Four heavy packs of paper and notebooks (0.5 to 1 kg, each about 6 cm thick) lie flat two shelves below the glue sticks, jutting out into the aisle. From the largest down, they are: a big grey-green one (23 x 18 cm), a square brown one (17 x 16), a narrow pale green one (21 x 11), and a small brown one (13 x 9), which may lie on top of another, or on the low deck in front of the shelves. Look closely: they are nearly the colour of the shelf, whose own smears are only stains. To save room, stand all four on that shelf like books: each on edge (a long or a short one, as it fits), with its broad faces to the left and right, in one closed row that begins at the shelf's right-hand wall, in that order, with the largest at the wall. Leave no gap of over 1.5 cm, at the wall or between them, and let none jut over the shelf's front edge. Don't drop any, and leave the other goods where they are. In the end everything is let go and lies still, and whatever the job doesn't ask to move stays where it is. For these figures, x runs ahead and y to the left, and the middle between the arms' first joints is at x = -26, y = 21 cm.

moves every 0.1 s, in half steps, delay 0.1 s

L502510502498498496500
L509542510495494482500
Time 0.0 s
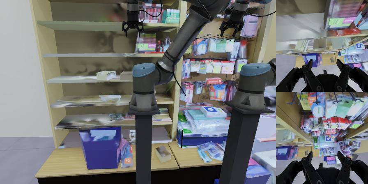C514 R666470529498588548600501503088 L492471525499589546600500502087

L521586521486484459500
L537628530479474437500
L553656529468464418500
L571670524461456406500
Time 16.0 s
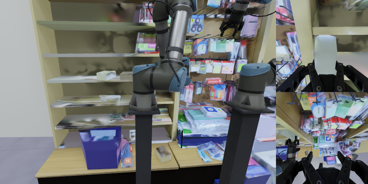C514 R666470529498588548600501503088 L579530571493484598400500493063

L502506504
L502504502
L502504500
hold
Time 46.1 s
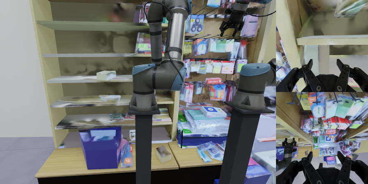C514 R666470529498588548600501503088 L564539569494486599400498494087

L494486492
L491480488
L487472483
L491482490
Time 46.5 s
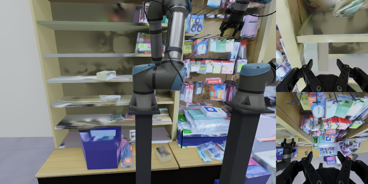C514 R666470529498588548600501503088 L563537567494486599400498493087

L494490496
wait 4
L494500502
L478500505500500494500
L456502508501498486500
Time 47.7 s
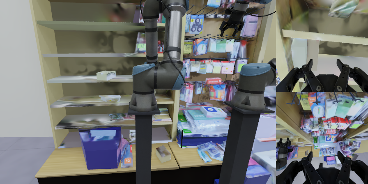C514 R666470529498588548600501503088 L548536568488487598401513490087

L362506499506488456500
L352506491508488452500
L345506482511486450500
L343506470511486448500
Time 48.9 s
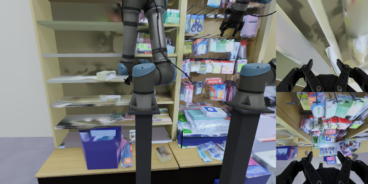C514 R666470529498588548600501503088 L473540548452491587458590486087

L427504436522486461500
L439504441520488465500
L452504450519490471500
L464504458517490477500
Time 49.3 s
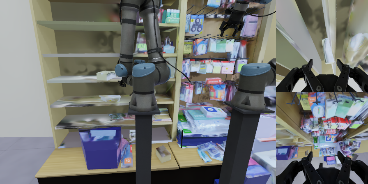C514 R666470529498588548600501503088 L460541536442493581482598496087

L473502471513492483500
L483502481506496490500
L492500492
hold
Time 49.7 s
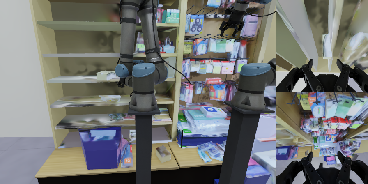C514 R666470529498588548600501503088 L456541531438493578492600503087

hold
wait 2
L490502505500504498500
L479504511500508498500
L469504514498512498500
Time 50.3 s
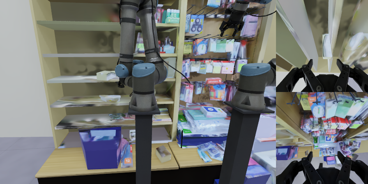C514 R666470529498588548600501503088 L455541531439493579493600503087

L471504515498512498500
L469504514498512498500
L469504514500512498500
L475504511498510498500
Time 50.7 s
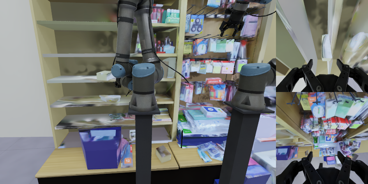C514 R666470529498588548600501503088 L450542534446495584494600503087

L476504509498510498500
L475504511498512498500
L469504512500514498500
L471504513500516498500
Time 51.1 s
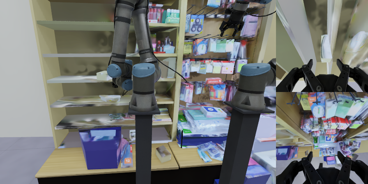C514 R666470529498588548600501503088 L445543536452496588496600502087

L469504512498516498500
L471504511498514498500
L471504513498514498500
L473506511500514498500
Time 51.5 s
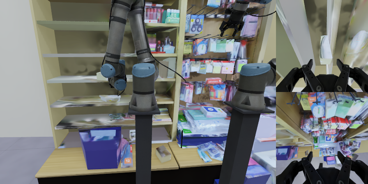C514 R666470529498588548600501503088 L440543539460497592497600502087

L469504512498516498500
L471506513498516498500
L471504513498516500500
L473506513500516498500
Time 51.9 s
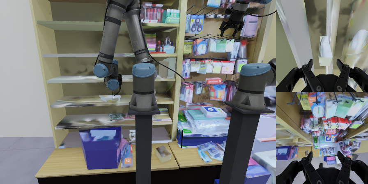C514 R666470529498588548600501503088 L435544541470498595498600501087

L473504513500516498500
L471504515500518498500
L471504515498518498500
L479502511498512498500
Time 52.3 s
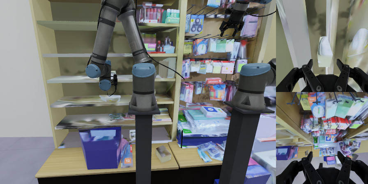C514 R666470529498588548600501503088 L430545543480499598499600501087

L490502509498506500500
L496502510500504500500
L493502522
L495500528
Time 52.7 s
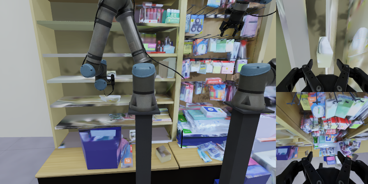C514 R666470529498588548600501503088 L427545545485499599500600501087

L496500534
L496500532
L496502534
L494502534
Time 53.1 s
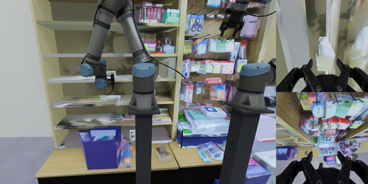C514 R666470529498588548600501503088 L427545551485499599500600501087

L494502534
L497500524
L499500512500500500460
L500502502500500500460
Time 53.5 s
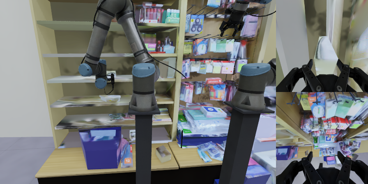C514 R666470529498588548600501503088 L426545556485499599500600501086

L500502500500500500460
L500500500500500500460
L500500500500500500460
L500500500500500500460
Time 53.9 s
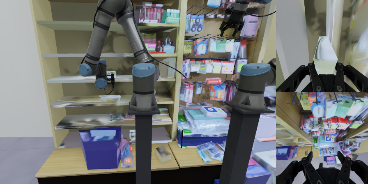C514 R666470529498588548600501503088 L426545556485499599500600501063

L500500500500500500460
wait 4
L500492500
L500484500
L506476496498494502490
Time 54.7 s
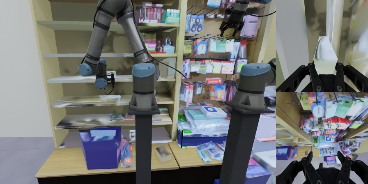C514 R666470529498588548600501503088 L426544556485499599501600501063

L512474493496488504490
L518472491494482506490
L518474491496482504490
L516476493496486504490
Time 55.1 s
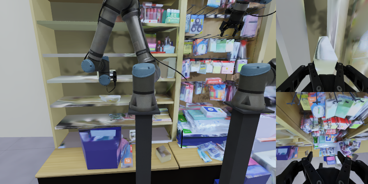C514 R666470529498588548600501503088 L428540555478502597499600498063

L516478491496486504490
L516474491496486506490
L519474489496484504490
L516474491494484504490
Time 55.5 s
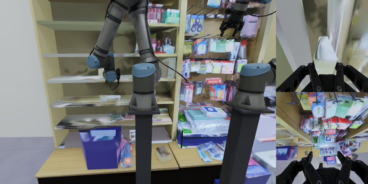C514 R666470529498588548600501503088 L431536553468504595498600495063

L510482495496490502490
L504490498
hold
hold
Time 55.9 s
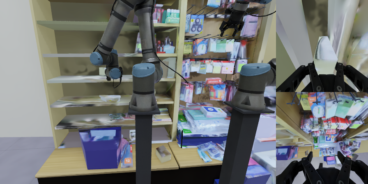C514 R666470529498588548600501503088 L433534552463506593497600492063

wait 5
L506500504
L523500515
L549500530500502500490
L578500546500504498490
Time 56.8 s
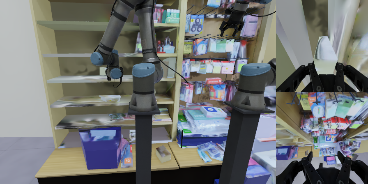C514 R666470529498588548600501503088 L435534554463506593497600492063

L599498555500506498490
L623500558498506498490
L641500553498508498490
L658502546498508498490
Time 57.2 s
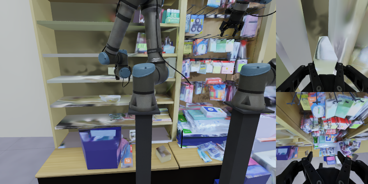C514 R666470529498588548600501503088 L454534563466507594498600492063

L666500534500508498490
L671500521498508498490
L674498505500508498490
L665498490500508498490
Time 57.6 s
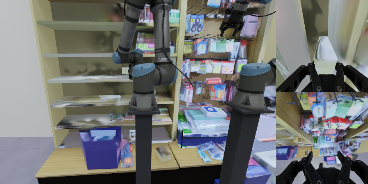C514 R666470529498588548600501503088 L484535569471508595499600491063

L655498480500506498490
L636496473500506500490
L618496468500506500490
L594496467
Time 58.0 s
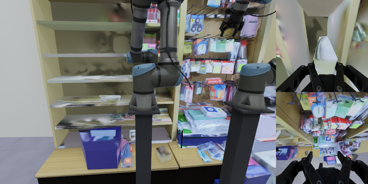C514 R666470529498588548600501503088 L511535565475509596500600490063

L572494472500504500490
L543498482
L518496493
L506498498
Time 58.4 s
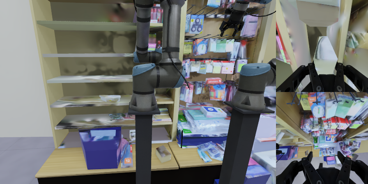C514 R666470529498588548600501503088 L522535561477509597499600490063

hold
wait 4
L506506506502496500490
L511516511504490498490
L515524515506488498490
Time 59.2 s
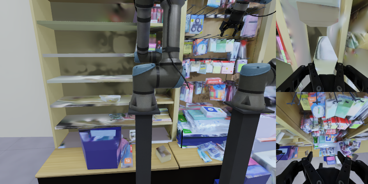C514 R666470529498588548600501503088 L523535561476509597499600491063

L515526513506486498490
L515526515506488500490
L515524513504488500490
L513524513504488500490
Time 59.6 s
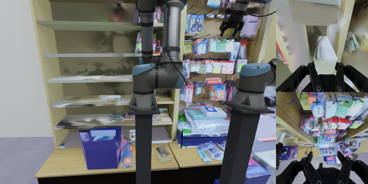C514 R666470529498588548600501503088 L526539563468505595501600495063

L515522511506488500490
L517526513506488500490
L512520509504490500490
L510506504501494512490
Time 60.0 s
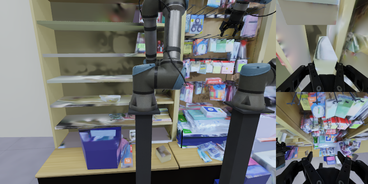C514 R666470529498588548600501503088 L529543566461502592501600499063

L508494500499498526490
L510490501498502536490
L510492499496502538490
L512492499496500538490
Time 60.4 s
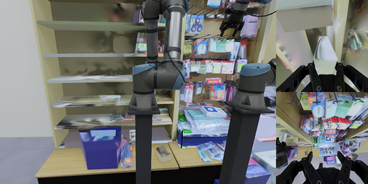C514 R666470529498588548600501503088 L531542566460495592486599499063

L512492501496500538490
L514494501498500536490
L514494499498500536490
L514496499498500538490
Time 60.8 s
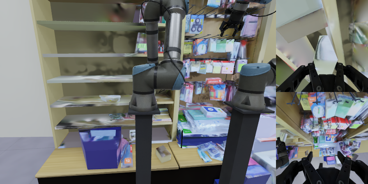C514 R666470529498588548600501503088 L533540566462487592463593498063

L516496499496500538490
L516498499496500538490
L514500499496500536490
L516502499496500538490
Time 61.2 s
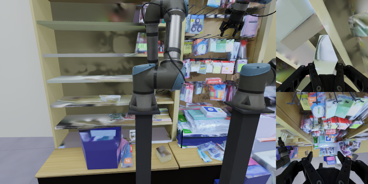C514 R666470529498588548600501503088 L536538567466480592443582497063

L516502501496500538490
L516502501496500538490
L514504499496500536490
L514506499496500536490
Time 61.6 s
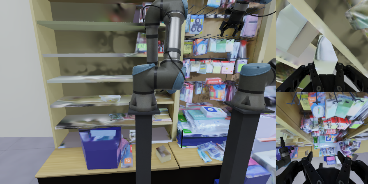C514 R666470529498588548600501503088 L539537567472474592425566496063

L514506501496500538490
L514508503496500538490
L514508507496498538490
L514510509496498536490
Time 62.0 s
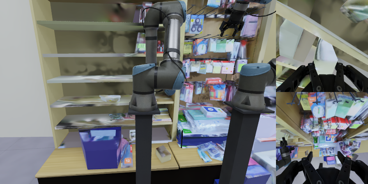C514 R666470529498588548600501503088 L542537567478469593412547495063

L511510511496498536490
L508508506497500524490
L508508506497500522490
L508508506497500522490
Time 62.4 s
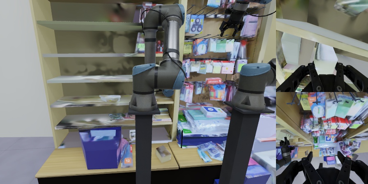C514 R666470529498588548600501503088 L544538569484467593405530494063

L508508508497500524490
L506508506499500522490
L506508506499500518490
L508510504499500518490
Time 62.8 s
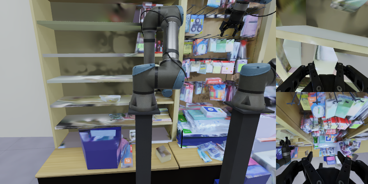C514 R666470529498588548600501503088 L546539570489465593402517494063

L506508504497500514490
L506508504497500514490
L504508502497500510490
L504506502499500510490
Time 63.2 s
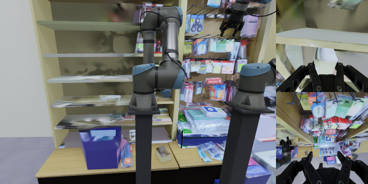C514 R666470529498588548600501503088 L547539571492465593400508494063

L504508500500500508490
L504508502498500508490
L504506502498498506490
L504506502
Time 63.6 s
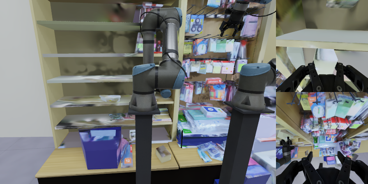C514 R666470529498588548600501503088 L548540572494465593400503494063

L504504500
L504506500500500502490
L504508500
L506508500
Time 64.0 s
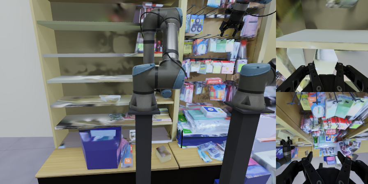C514 R666470529498588548600501503088 L549540572493465593400502494063

L506508500
L506506500
L504506500500500500490
L502506498
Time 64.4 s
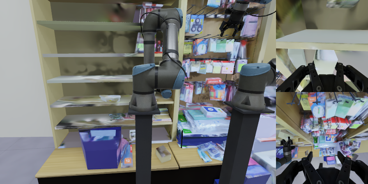C514 R666470529498588548600501503088 L550540572494464593400501494063

L502506498
L500506498
L500506498
L500504498
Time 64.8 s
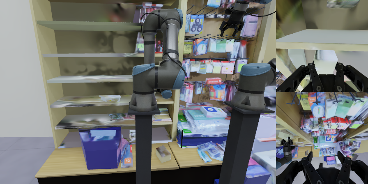C514 R666470529498588548600501503088 L550541572494464593400501494063

hold
hold
hold
L500502500500500500525
L500500500500500500525
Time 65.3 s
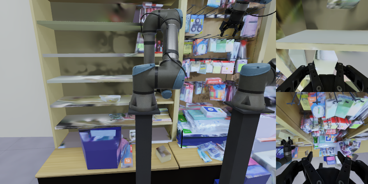C514 R666470529498588548600501503088 L550541572494464593400501494063

L500500500500500500525
L500500500500500500517
hold
hold
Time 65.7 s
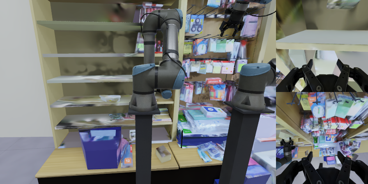C514 R666470529498588548600501503088 L550541572494464593400501494087

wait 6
L501500488
L501500476
L504502468
L504500468
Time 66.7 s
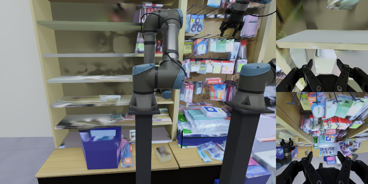C514 R666470529498588548600501503088 L550541569494464593400501494087

L504500468
L504500466
L504500466
L503500476
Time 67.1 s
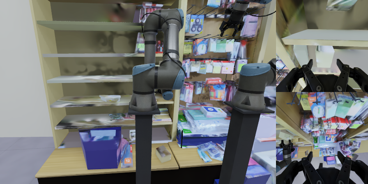C514 R666470529498588548600501503088 L551541563494464593400501494087

L503498482500500500460
L503496486500500500460
L503494490500500500460
L500492496500500500460
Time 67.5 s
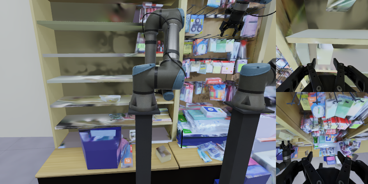C514 R666470529498588548600501503088 L551541560494464593400501494059

L500494504500500500472
L500496506500500500479
L499498518500500500495
L499498526
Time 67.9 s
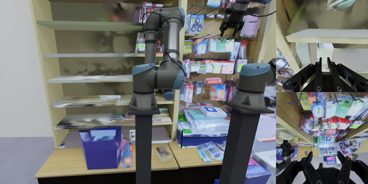C514 R666470529498588548600501503088 L551540560494464593400501494023

L496498534
L496498534
L496498534
L496498534
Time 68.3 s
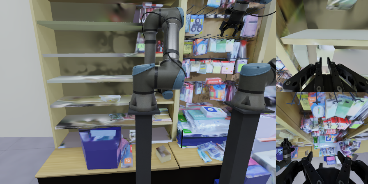C514 R666470529498588548600501503088 L551540566494464593400501494023

L496498534
L497498528
L497500526
L497500528
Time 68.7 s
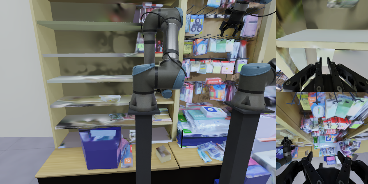C514 R666470529498588548600501503088 L550540571494464593400501494023

L497500522
L497500510
L501502488
L501500476
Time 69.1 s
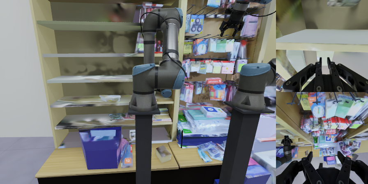C514 R666470529498588548600501503088 L550540574494464593400501494023

L502498466
L502496468
L503496472
L501494474502500500540
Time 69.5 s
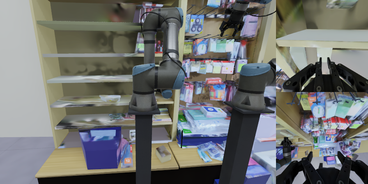C514 R666470529498588548600501503088 L550540569494465593400501494023

L499492476502500500540
L495492476500500500540
L497494478500502500540
L497492480500502500536
